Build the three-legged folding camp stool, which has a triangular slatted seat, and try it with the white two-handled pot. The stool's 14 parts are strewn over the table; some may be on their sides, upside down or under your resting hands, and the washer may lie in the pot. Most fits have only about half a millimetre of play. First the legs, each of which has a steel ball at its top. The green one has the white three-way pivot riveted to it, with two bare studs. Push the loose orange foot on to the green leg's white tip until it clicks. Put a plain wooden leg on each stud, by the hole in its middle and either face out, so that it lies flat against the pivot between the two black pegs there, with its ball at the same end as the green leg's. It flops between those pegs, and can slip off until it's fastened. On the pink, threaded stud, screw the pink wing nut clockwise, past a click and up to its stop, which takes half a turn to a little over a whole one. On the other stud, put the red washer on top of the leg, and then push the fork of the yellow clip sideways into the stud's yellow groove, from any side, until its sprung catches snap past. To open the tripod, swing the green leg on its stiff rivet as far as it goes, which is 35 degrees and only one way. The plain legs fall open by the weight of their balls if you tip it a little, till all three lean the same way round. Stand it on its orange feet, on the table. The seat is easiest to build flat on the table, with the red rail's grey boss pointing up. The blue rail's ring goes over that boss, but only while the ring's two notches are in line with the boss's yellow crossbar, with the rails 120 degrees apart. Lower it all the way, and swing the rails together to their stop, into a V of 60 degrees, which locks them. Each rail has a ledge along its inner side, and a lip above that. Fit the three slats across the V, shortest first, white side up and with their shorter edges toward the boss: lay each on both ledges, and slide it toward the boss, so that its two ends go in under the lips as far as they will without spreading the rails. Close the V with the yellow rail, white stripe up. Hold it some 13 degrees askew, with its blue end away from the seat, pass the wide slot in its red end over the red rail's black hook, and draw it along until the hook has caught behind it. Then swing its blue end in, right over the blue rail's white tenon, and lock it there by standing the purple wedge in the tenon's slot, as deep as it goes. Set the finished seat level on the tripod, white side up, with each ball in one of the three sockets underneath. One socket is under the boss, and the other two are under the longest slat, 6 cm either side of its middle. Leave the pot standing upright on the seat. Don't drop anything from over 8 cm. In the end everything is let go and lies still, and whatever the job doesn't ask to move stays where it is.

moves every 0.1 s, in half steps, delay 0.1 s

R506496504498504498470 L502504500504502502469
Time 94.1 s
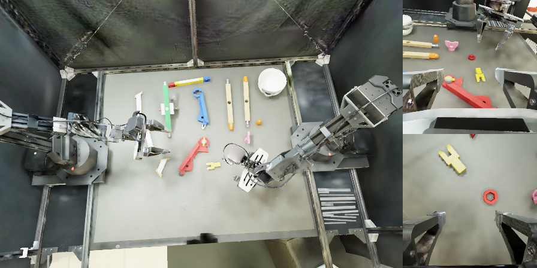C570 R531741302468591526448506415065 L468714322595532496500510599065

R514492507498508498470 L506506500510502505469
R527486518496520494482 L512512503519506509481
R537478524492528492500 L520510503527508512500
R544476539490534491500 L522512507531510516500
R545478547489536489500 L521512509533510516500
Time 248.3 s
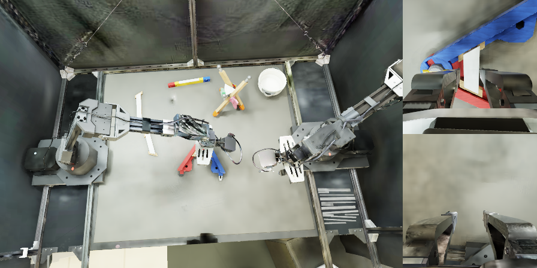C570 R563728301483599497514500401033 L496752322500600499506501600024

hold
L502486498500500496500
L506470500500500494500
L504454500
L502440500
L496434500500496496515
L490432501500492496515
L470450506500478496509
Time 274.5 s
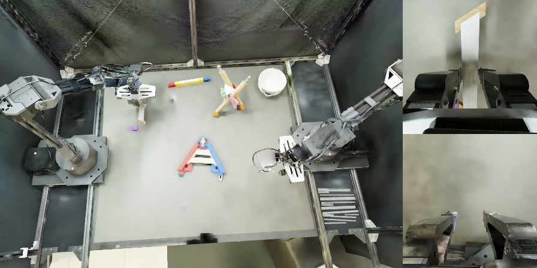C570 R563728301483599497514500401033 L434745370502600502400502500019

L549484455502532496490
L544484461502528496490
L547492455502530498490
L549498449500534502490
L541502454500530502490
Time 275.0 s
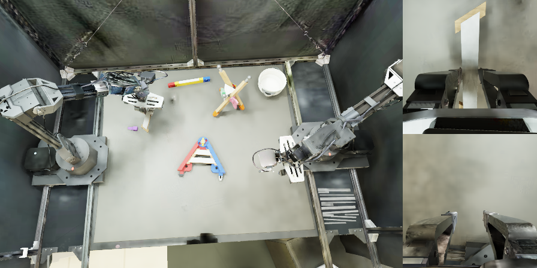C570 R563728301483599497514500401033 L442744361503600501402503520019

L543500450500532502490
L549496449500536500490
L543494458500530500490
L545494453502530500490
L549494447502534498490
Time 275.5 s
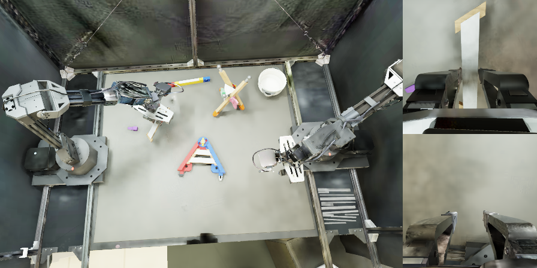C570 R563728301483599497514500401033 L451744351502600500409501542019

L541496456500530498490
L543494452500530498490
L549494449500534500490
L543494456502528498490
L545494451502530498490
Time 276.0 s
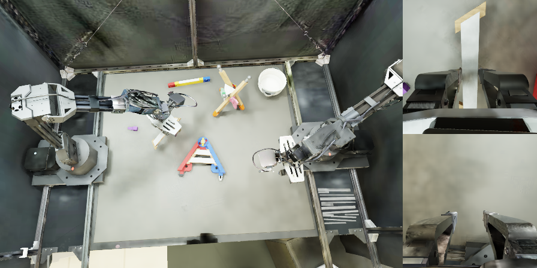C570 R563728301483599497514500401033 L459744341502600500421502562019

L549494447502534498490
L541494456500528498490
L543494450500532498490
L549492447500534500490
L541494454502528500490
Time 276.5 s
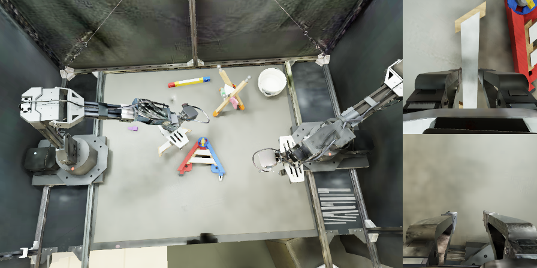C570 R563728301483599498514500401033 L468743331502600500436502577019

L543492448502530498490
L549492447500536498490
L539492456500528498490
L543492448500530498490
L551492445500534498490
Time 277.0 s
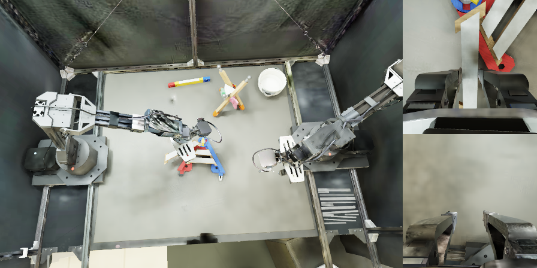C570 R563728301483599498514500401033 L477743321501600499455501589019

L541492454500528496490
L541490448500530496490
L549488445502534496490
L541490452500528498490
L539490450500528498490
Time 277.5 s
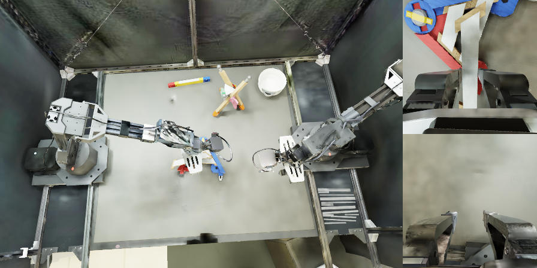C570 R563728301483599498514500401033 L485743311501600500477501597019

L541488456500528496490
L541488454500528496490
L528488464500520496490
L518496469500516498490
L516502475500514500490
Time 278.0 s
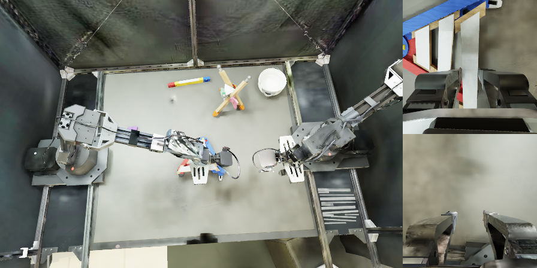C570 R563728301483599498514500401033 L492744304501600500494500600019

L514504475500514500490
L511502477500512500490
L511498479500512498490
L509496481500510498490
L509498485500508498490
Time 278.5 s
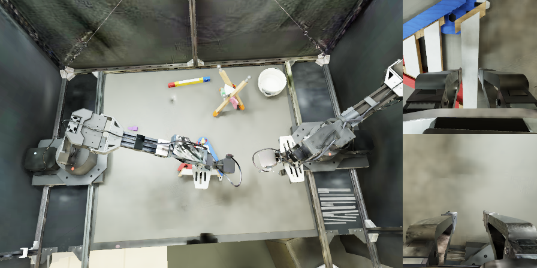C570 R563728301483599498514500401033 L493747300499600500502500600019

L509500485500506496490
L511500487498506496490
L509496489498504496490
L507492490
L507488490
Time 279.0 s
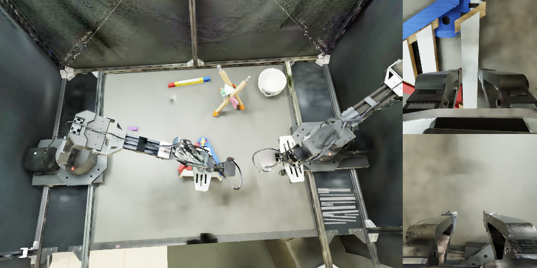C570 R563728301483599497514500401033 L494749299498600500504500600019

L507488490
L507488490
L507488490
L504488492
L504490496
L504490498
L504490500
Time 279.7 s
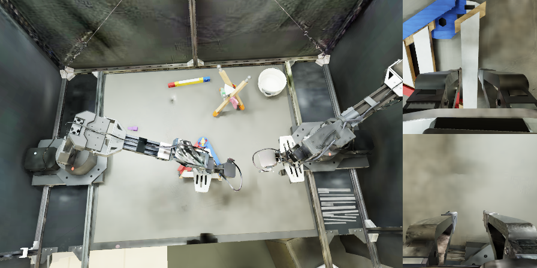C570 R563728301483599497514500401033 L494749298499600500505500600019

L502492500
L502492500
L502492500
L500496500
hold
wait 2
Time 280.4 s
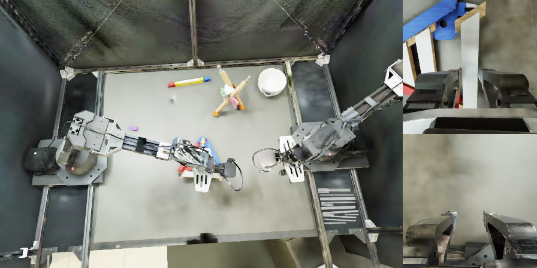C570 R563728301483599497514500401033 L494748298500600500505500600019

hold
L498506504
L498510506500502500490
L497520512
L495528518
L493528522
L493528524
L491524519500498506490
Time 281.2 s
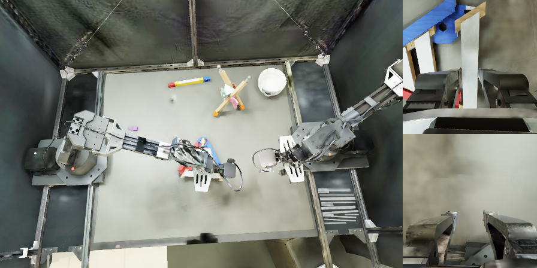C570 R563728301483599497514500401033 L495749299502600499507501600019

L491522513500498506490
L491520511500498506490
L493520512
L493520516
L493520522502498506490
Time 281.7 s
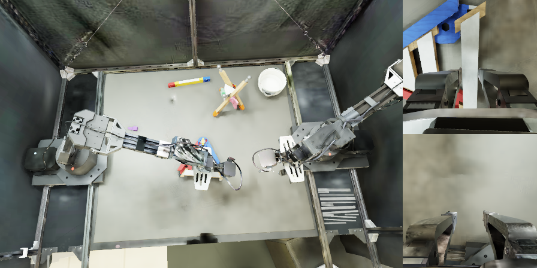C570 R563728301483599497514500401033 L495749300502600499508501600019

L495516522
L493518520
L495516516
L495516512
L495516510500498504514
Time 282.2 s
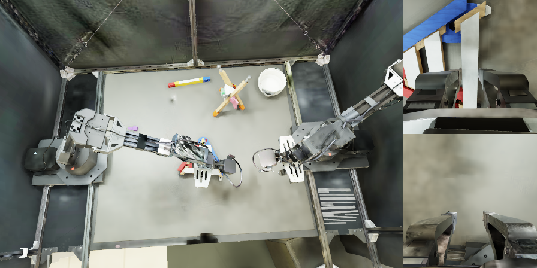C570 R563728301483599497514500401033 L495750302501600499507501600019

L493518510500498504505
L494516508
L494516506
L494514506
L496510504
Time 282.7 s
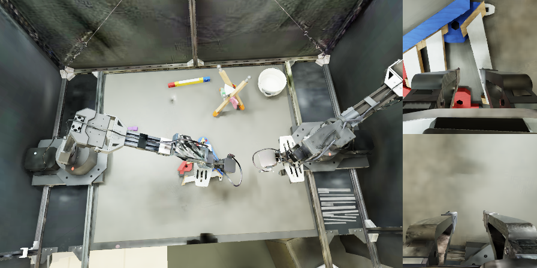C570 R563728301483599497514500401033 L495751303500600499507501600024

L498506502
L498504504
L500504508
L499504514
L499504518
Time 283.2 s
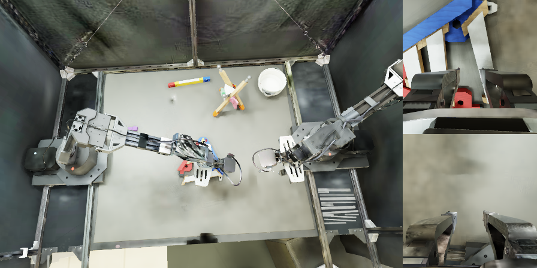C570 R563728301483599497514500401033 L495751303500600499507501600024

L499504520
L499504524
L498504526
L498504526
L499504524
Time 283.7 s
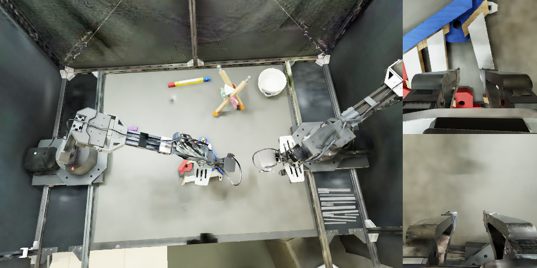C570 R563728301483599497514500401033 L495751304500600498508502600024

L499504522
L499504522
L499504520
L499504520
L499502518
L499502518
L499502518
L499502518
L499502516
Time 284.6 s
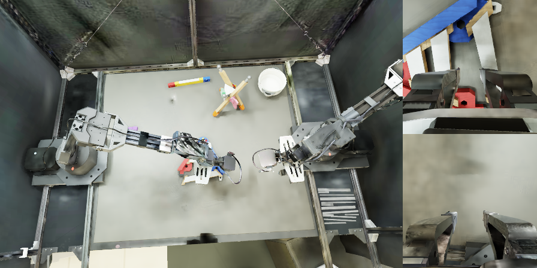C570 R563728301483599497514500401033 L495751305500600498507502600024

L499502514
L499502512
L500502508
L498502506
hold
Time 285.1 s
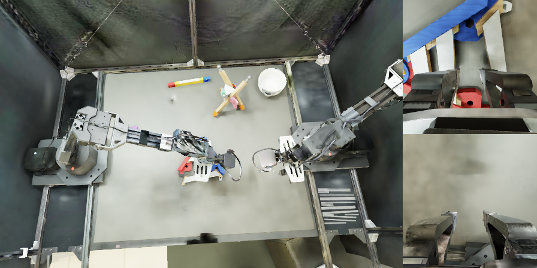C570 R563728301483599497514500401033 L494752308499600499506501600024

L500498492
L502498492
L502498492
L510484495500500496500
L518472493500500494500
L519460491500498492500
L513454487500498494500
L502466474502488494513
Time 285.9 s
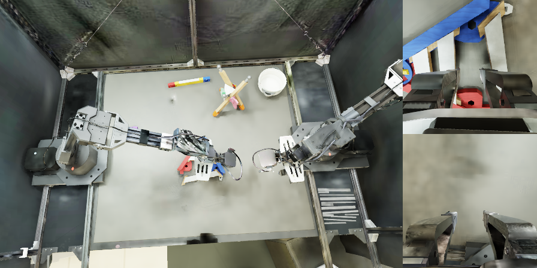C570 R563728301483599498514500401033 L495751308499600499506501600024

L494476462504478492513
L495484452507472490507
L499486448507470488500
L503484456505476488500
L502484466505482488500
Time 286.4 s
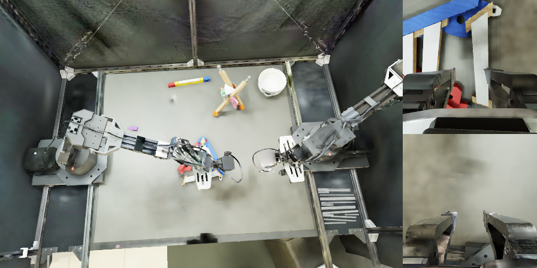C570 R563728301483599497514500401033 L494750301503600504486497599036

L503484482502490492500
L505484490500496494500
L504490494
L504496496
L504504496
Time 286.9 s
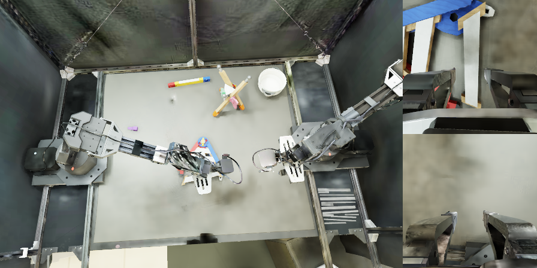C570 R563728301483599497514500401033 L494750298505600506481496598036

L504508496
L502512498
L500516498
L500520500
L500520500
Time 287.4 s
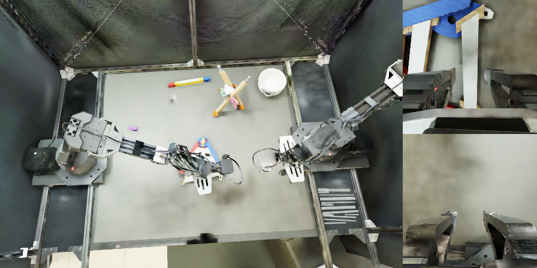C570 R563728301483599497514500401033 L495752298507600505481496598036

L500516500
L498508500
L498506500
hold
hold
hold
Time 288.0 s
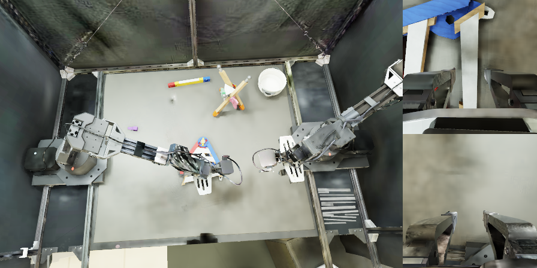C570 R563728301483599497514500401033 L495754298507600505481496598036

hold
hold
hold
hold
L500500500500500500464
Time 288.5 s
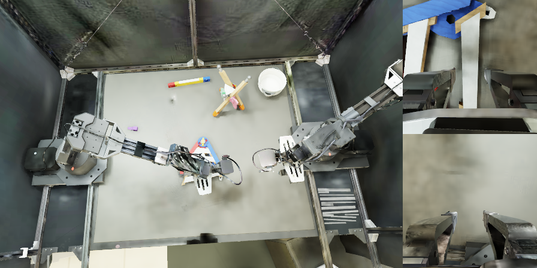C570 R563728301483599497514500401033 L495754298507600505480496598036

L500500500500500500464
L500500500500500500479
L500500500500502500482
L500500500500500500482
L500500500500500500482
L512472499500500494490
L524444497499500490490
L522438499498508492490
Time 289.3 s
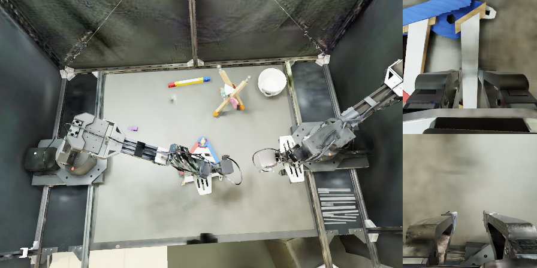C570 R563728301483599497514500401033 L495753298507600506480496598019

L520438501496514494490
L508464506494522502490
L505480510494524504490
L503490514496522504490
L505494512496514504490
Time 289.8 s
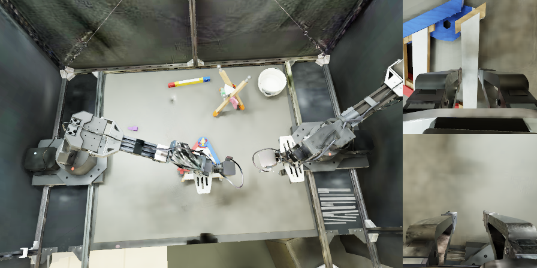C570 R563728301483599497514500401033 L495749298505600502495498600019

L503498510498510504490
L502502508498508504490
L500506508498510506490
L499506510498510506490
L501502510498506502490
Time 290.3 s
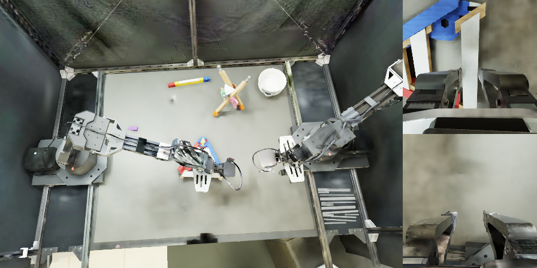C570 R563728301483599497514500401033 L494750299500600501504499600019

L506498506
L508494504
L506494504
L506494504
L506494504
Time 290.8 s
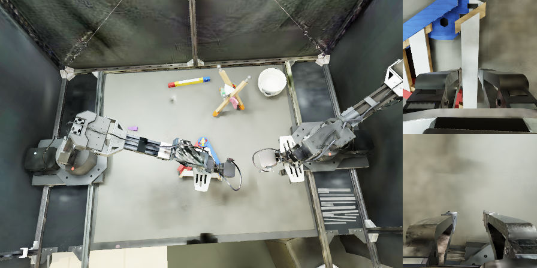C570 R563728301483599497514500401033 L494751300499600500506500600019

L506494502
L504496500
L502496500
L502498500
hold
hold
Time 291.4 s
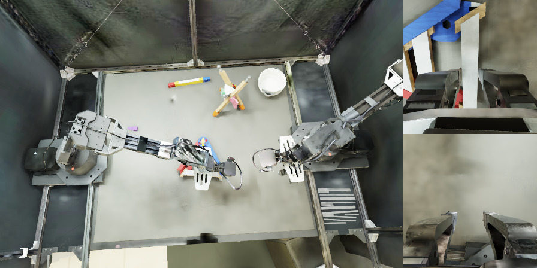C570 R563728301483599497514500401033 L495750300500600500506500600019

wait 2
L498502502
L500504504
L498508508
L497512510
L495514510
L494514508500498504490
L492512504
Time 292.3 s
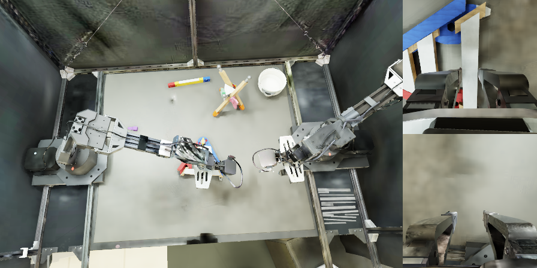C570 R563728301483599497514500401033 L495751302501600500506500600019

L492510502
L494508504
L496508508
L495508510
L495508512
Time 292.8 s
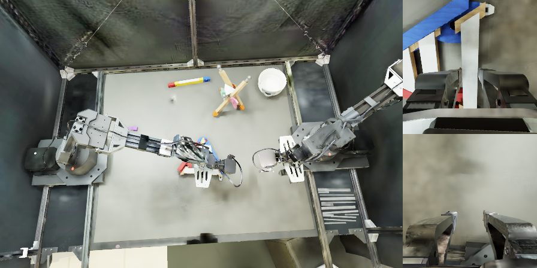C570 R563728301483599497514500401033 L495751303500600500505500600019

L496508508
L494508504
L494508500500502502514
L494508500500502502505
L494508500
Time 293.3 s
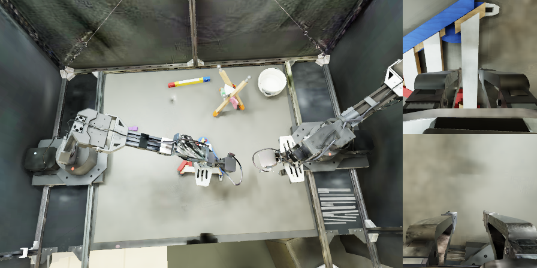C570 R563728301483599497514500401033 L495751304500600500506500600023

L494508500
L494508500
L496506500
L498504500
L498502502
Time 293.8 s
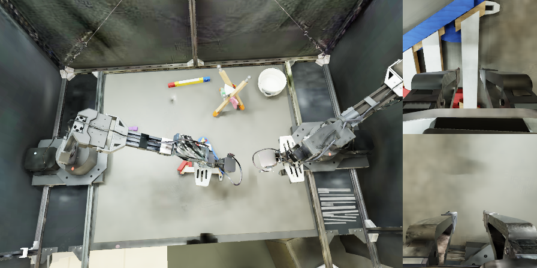C570 R563728301483599497514500401033 L495752304499600500506500600024

L500500504
L499500510
L501500514
L501500516
L501500516
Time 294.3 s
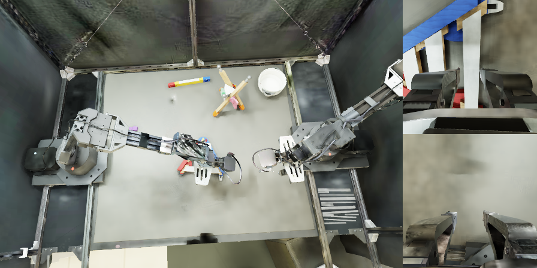C570 R563728301483599497514500401033 L494752305499600500506500600024

L501498512
L501498510
L502498506
hold
hold
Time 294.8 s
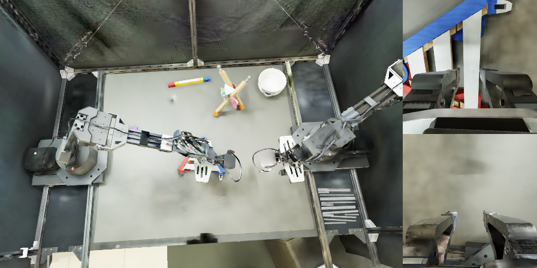C570 R563728301483599497514500401033 L495752307499600500506500600024

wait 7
L512478499500500494500
L524456497499500488500
L522442497501498488500
L516432497501498490500
L496436506500498496500
L481442515500498498500
L472454538500498496507
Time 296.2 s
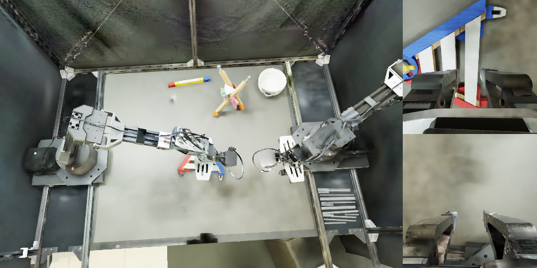C570 R563728301483599497514500401033 L495745308501600500506500600024

L462466562500496496507
L466476564500494496505
L468482566500494494500
L464484566502496494500
L462486570502496494500
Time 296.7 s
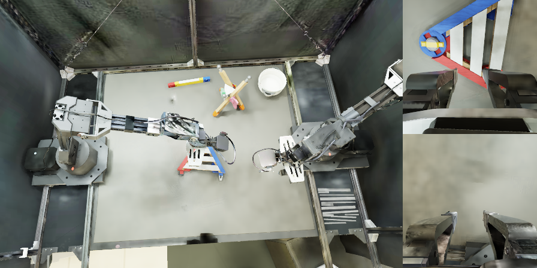C570 R563728301483599497514500401033 L488741320502600499503500600031

L475488547500496496500
L475490547500496496500
L469490554500496494500
L462488568502494494500
L473490552502494496500
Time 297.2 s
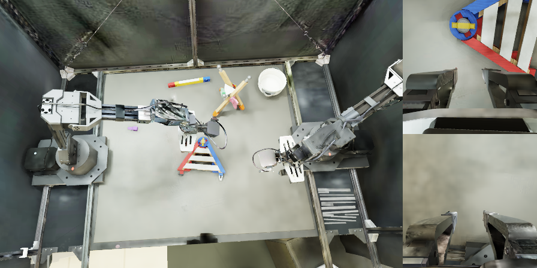C570 R563728301483599497514500401033 L481740333504600500500500600031

L473490548500496496500
L471492554500498496500
L464490570500494494500
L475492551502494496500
L485496551502496496500
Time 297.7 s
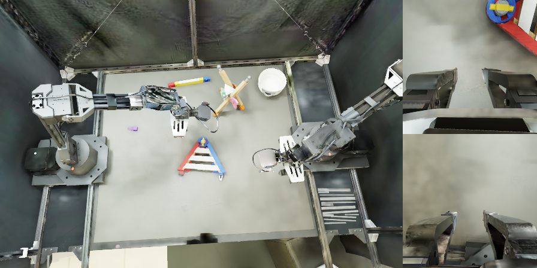C570 R563728301483599497514500401033 L475739346506600501497500600031

L491500558500498496500
L489504578500494496500
L494502562500492496500
L494504560502494496500
L496504564502496496500
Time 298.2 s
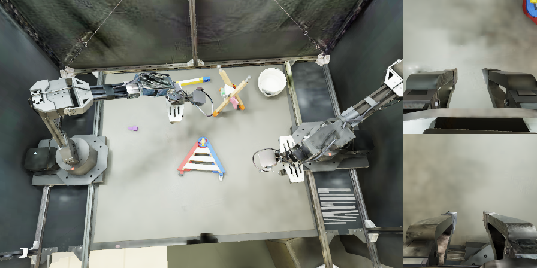C570 R563728301483599497514500401033 L471739360508600501494499600031

L493506578500494496500
L494504562500494496500
L494504560500494496500
L496504566
L493504580500494496500
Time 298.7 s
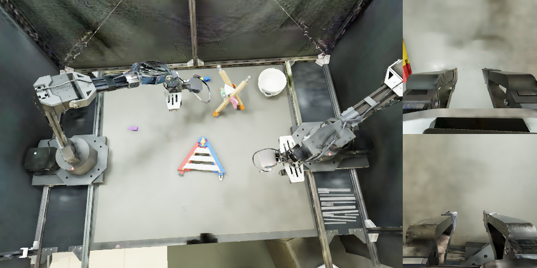C570 R563728301483599497514500401033 L470740373510600502491499600031

L492502562500494496500
L492504560500494496500
L496504566500494496500
L493506578500494496500
L493502558500494498500
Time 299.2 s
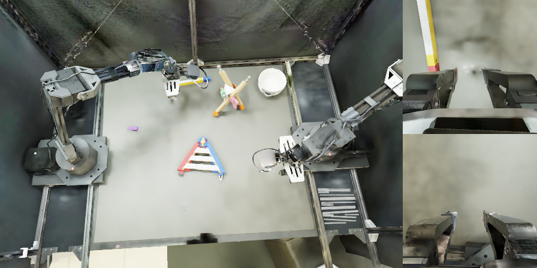C570 R563728301483599497514500401033 L467741388512599502488499599031

L511504555500494496500
L529508554
L529508550502496496500
L530510538500496498500
L533514522
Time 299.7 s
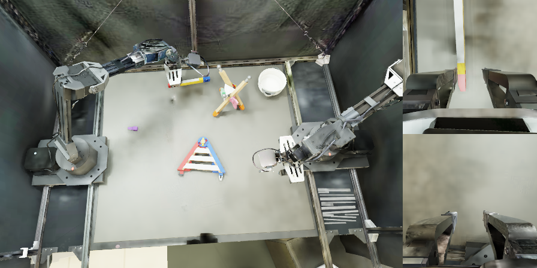C570 R563728301483599497514500401033 L470744400513599503484499599031

L535514514498498500500
L533512510
L530508506
L524502499
L524498497
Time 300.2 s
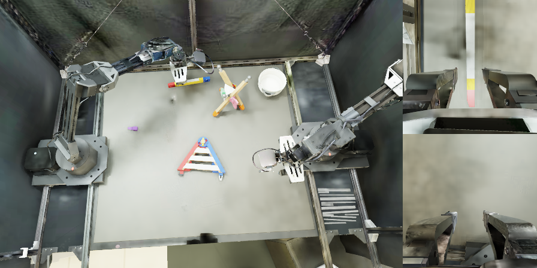C570 R563728301483599497514500401033 L474747404512599502483500599031

L526498498
L528498500500498498500
L528498500
L526496500
L520496495
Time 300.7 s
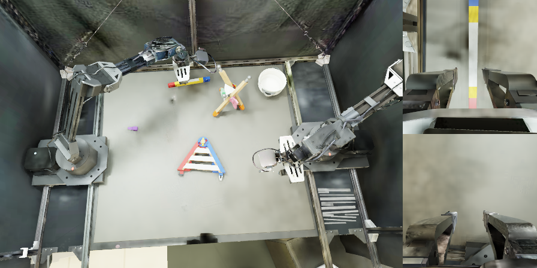C570 R563728301483599497514500401033 L477748405512599502482500598031

L516494493
L514494493
L512494493
L512494493
L510496495
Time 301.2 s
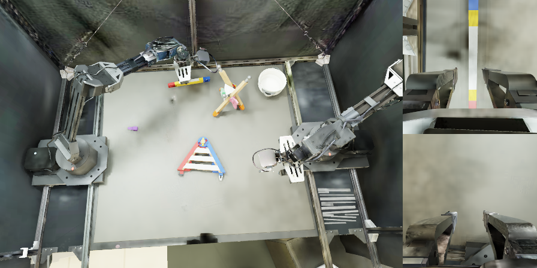C570 R563728301483599497514500401033 L478748405512599502482500598031

L508496498
L504498498
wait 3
L500506500
L502514502
L502522500
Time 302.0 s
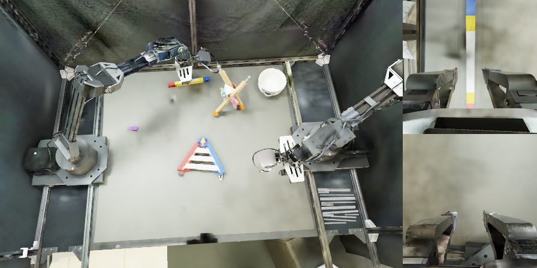C570 R563728301483599497514500401033 L479748405513599503482500598031

L502524500
L502522498
L500522498
L500518496
L498518496
